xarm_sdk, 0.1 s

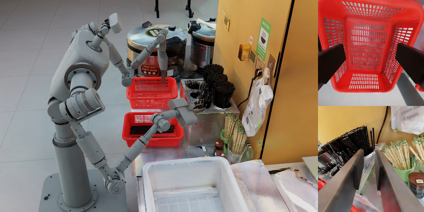R 590 -121 299, 86 47 -20, 35 -83 -42, 18. L 456 412 197, 0 -1 -100, 0 -100 1, 88. Camera 168 -1551 1320, 11 82 -56, 99 -13 0
right.set_servo_cartesian([589.8, -120.7, 299.3, -115.3, -62.0, -38.9])
right.set_gripper_position(174)
left.set_servo_cartesian([455.9, 412.4, 197.4, 179.6, 0.3, 0.2])
left.set_gripper_position(847)

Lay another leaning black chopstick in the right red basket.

right.set_servo_cartesian([599.1, -119.7, 297.9, -114.7, -62.2, -40.3])
right.set_gripper_position(166)
left.set_servo_cartesian([455.9, 412.4, 197.4, 179.6, 0.2, 0.2])
left.set_gripper_position(846)
